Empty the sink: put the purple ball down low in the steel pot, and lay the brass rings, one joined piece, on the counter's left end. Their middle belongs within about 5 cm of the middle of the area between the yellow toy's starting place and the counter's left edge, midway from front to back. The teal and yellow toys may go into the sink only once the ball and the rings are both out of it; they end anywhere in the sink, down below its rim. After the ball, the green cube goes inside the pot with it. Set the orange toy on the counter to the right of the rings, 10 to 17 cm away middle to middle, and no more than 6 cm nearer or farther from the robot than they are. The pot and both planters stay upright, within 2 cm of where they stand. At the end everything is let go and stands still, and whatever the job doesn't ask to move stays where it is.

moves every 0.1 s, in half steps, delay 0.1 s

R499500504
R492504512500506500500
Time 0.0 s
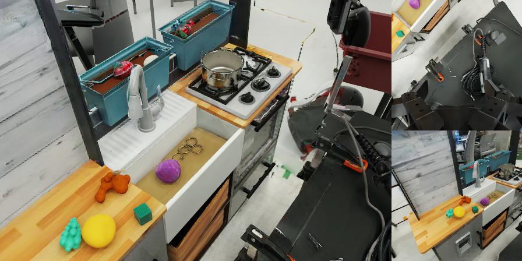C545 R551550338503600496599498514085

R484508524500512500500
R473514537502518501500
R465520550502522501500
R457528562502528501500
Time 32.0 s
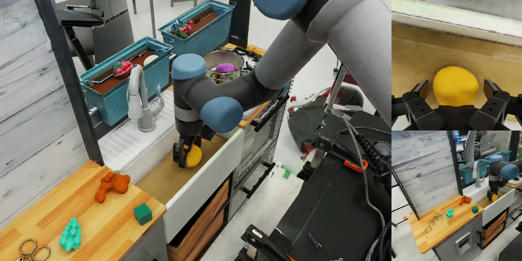C545 R497681409500600500455500411082

R474422445500512500500
R463442421500528500480
R463440421500538500480
R463440421500544500480
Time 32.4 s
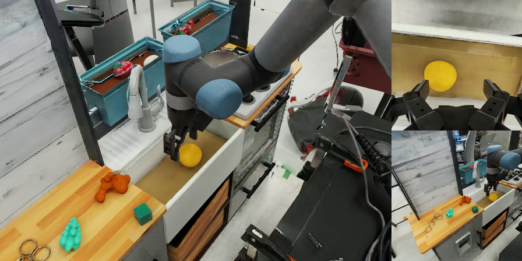C545 R493667399500600500446500416074

R463440421500544500500
R463440419500544500500
R463440419500544500500
R477460448500528500500
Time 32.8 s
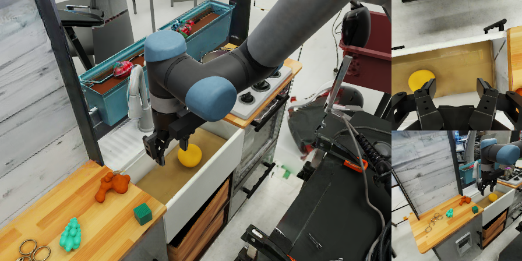C545 R486656385500600500425500434062

R488482477500512500500
hold
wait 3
R489498490
R457498471500506500500
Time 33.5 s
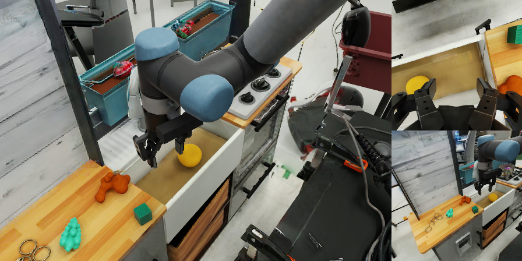C545 R484653381500600500419500441062

R414498440500512500500
R376500409500520500500
R356500381500522500500
R350500361500524500500
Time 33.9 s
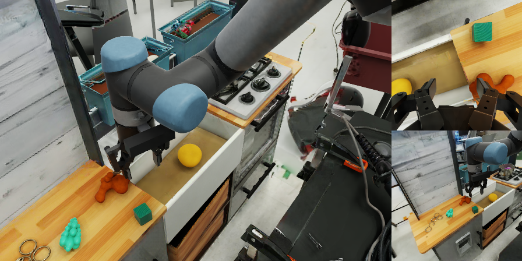C545 R468652369500600500415500448062

R356500348500524500500
R376500352500522500500
R404500374500518500500
R441500416501510498500
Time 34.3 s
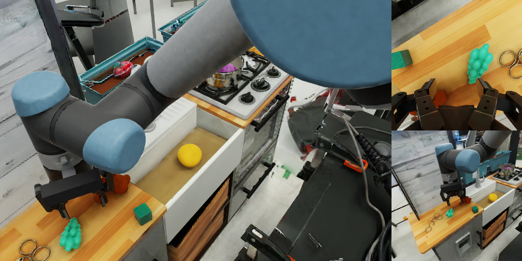C545 R443652343500600500408500460062

R475502460
R494504492
R500504500
hold
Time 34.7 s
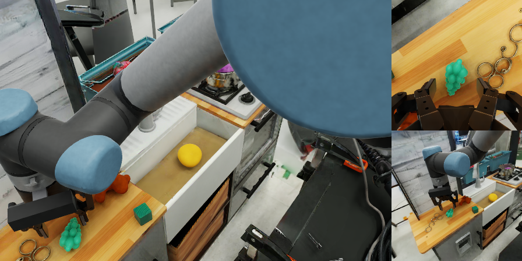C545 R438651336500600500407500463062

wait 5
R500512500
R500524500
R500534500500502500500
R500534500
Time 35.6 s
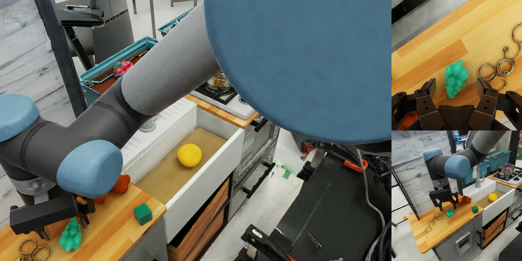C545 R438654335501600500407501463062

R500532500
R499532502
R499532502
R497524501
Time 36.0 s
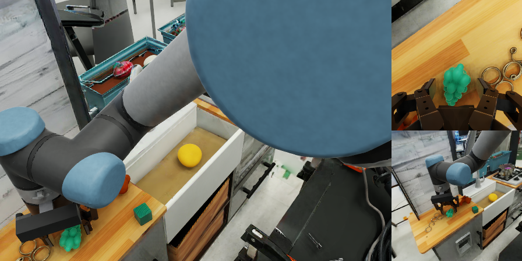C545 R438660335501600500407501464062

R500512500
hold
hold
hold
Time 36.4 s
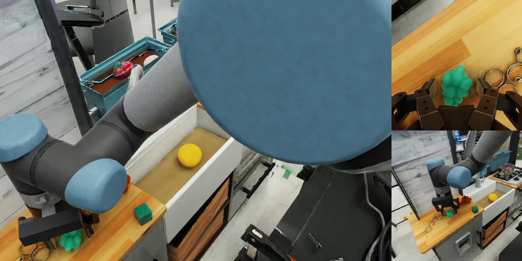C545 R438663335501600500407501464062

R498496499499502502460
R500492500499502502460
R500492500500500500460
R499494502500500500460
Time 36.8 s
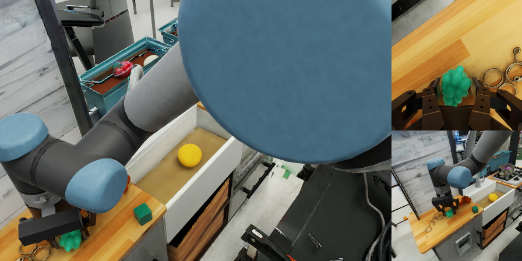C545 R438662335500600500406500465043

R499496502500500500460
R500498500500500500460
R500468500500500500460
R500440500
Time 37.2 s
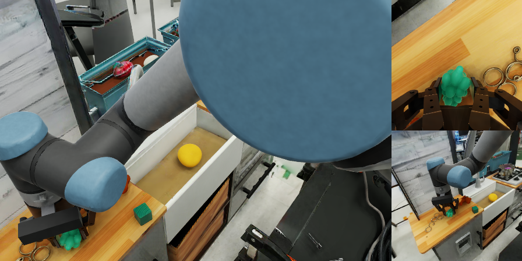C545 R438662336500600500407500464041

R526420530500496500490
R555422558500490500490
R576422582500492500490
R576422582
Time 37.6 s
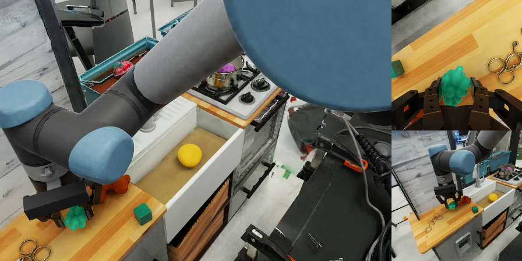C545 R444649342501600500408501461041

R576424582
R576424582
R577424580
R574422581
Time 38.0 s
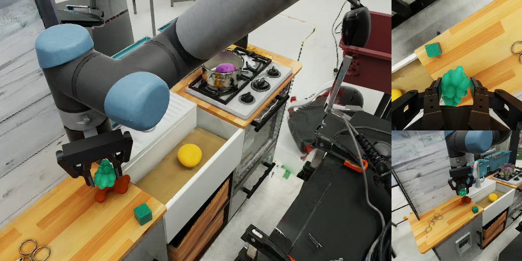C545 R458636357501600500408501461041

R548450552
R522476522
hold
hold
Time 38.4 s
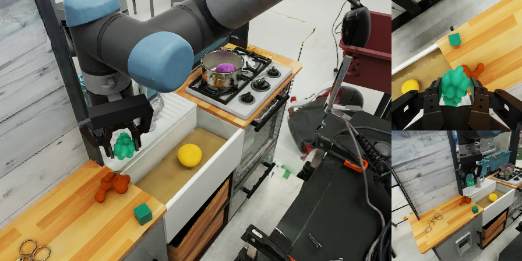C545 R465628365500600500408501461041

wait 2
R507528517
R526604555
R558698595
R589756607
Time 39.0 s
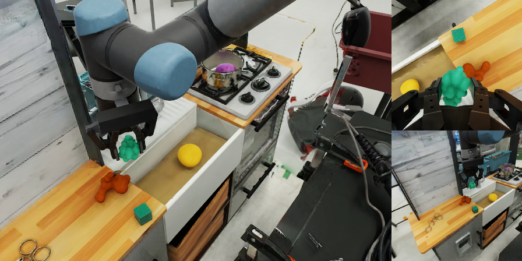C545 R468639371500600500408500461041

R569676567
R569652546
R553606526
R546592521
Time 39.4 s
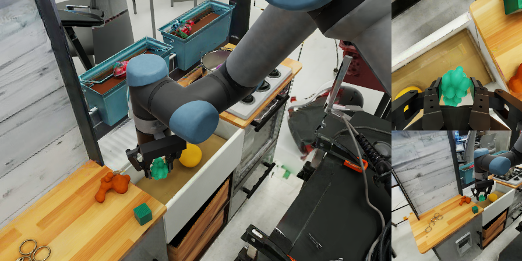C545 R478667382500600501408500461041

R513526504
R503504499
R503504499
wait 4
R500512500
R500524500
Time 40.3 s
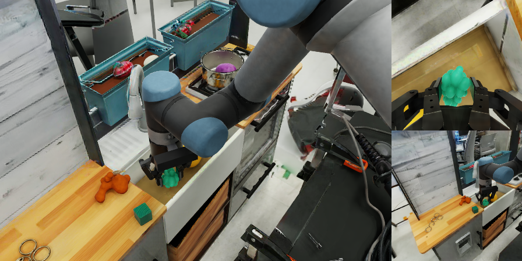C545 R484679385500600500408500461041

R500534500
R500534500
R499534502
R497522501
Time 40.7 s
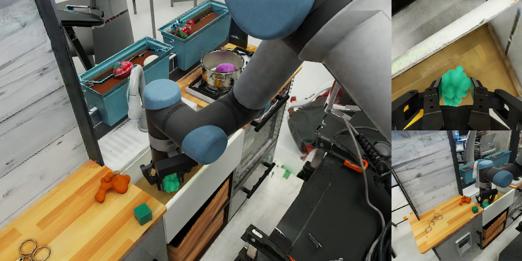C545 R484684385501600500408501461041

R497510501
R497498501500500500519
R499496502500500500519
R499496502500500500519
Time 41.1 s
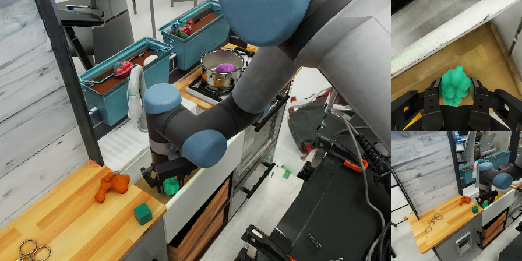C545 R484686385501600500408501461043

R499496502499500502514
R498460499
R498426499
R490396497502506501500
